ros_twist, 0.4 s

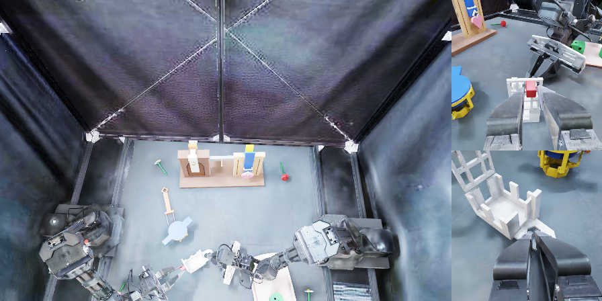R -78 22 16, 23 87 -44, 97 -26 0, 0. L -138 117 101, 57 -80 -16, -81 -58 3, 12. Camera -240 -37 1267, 44 1 -90, 4 -100 1

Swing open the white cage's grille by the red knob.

right_twist: {linear: {x: 0.000, y: 0.000, z: 0.001}, angular: {x: 0.00, y: 0.00, z: 0.01}}
right_gripper: {position: 0.000}
left_twist: {linear: {x: -0.001, y: 0.005, z: -0.003}, angular: {x: -0.02, y: -0.02, z: 0.01}}
left_gripper: {position: 0.007}
